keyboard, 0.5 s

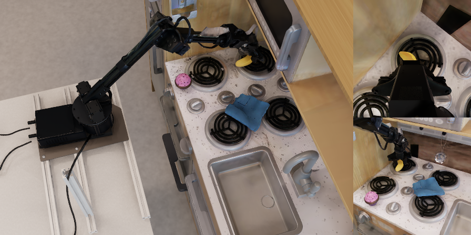R 224 1100 836, 29 89 34, 82 -4 -58, 22. Camera 1148, 0 87 49, 100 0 0

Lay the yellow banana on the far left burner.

> d16 w1 i5 e19 l3 x10
